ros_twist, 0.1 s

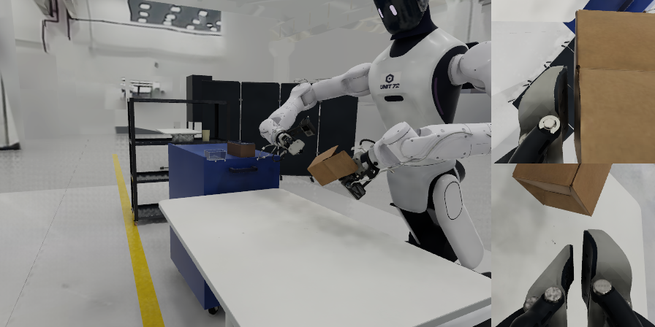R 392 -167 229, 10 97 -24, 73 9 67, 6. L 370 23 169, 9 -86 -50, 58 -36 73, 2. Camera 1152 790 377, -48 -86 -16, -88 48 1

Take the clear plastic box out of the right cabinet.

right_twist: {linear: {x: 0.036, y: -0.029, z: 0.001}, angular: {x: -0.14, y: 0.69, z: -0.15}}
right_gripper: {position: 0.012}
left_twist: {linear: {x: -0.009, y: -0.006, z: -0.022}, angular: {x: 0.60, y: 0.25, z: 0.15}}
left_gripper: {position: 0.000}
